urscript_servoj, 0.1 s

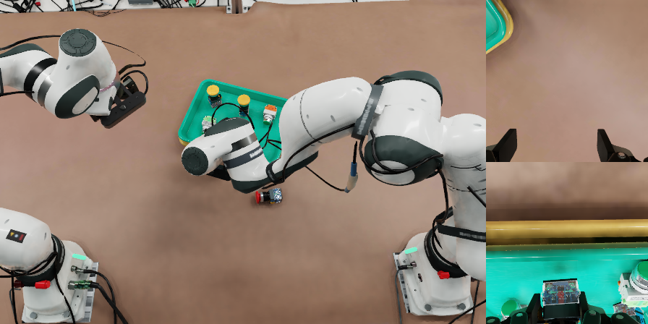R joints 61 37 8 -101 -59 123 -53, 378 24 78, 62 -22 -75, 33 94 -1, 42. L joints -16 -22 -16 -152 7 138 104, 384 339 223, 19 9 -98, -63 78 -5, 79. Camera -242 -20 1168, 43 1 -90, -2 -100 -2
servoj([1.0608, 0.6494, 0.1312, -1.7581, -1.0286, 2.1422, -0.9275]) # right
rq_move(135) # right
servoj([-0.2817, -0.3868, -0.2743, -2.6616, 0.1230, 2.4013, 1.8238]) # left
rq_move(27) # left

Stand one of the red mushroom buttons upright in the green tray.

servoj([1.0720, 0.6933, 0.1157, -1.7225, -1.0606, 2.1341, -0.9053]) # right
rq_move(251) # right
rq_move(25) # left
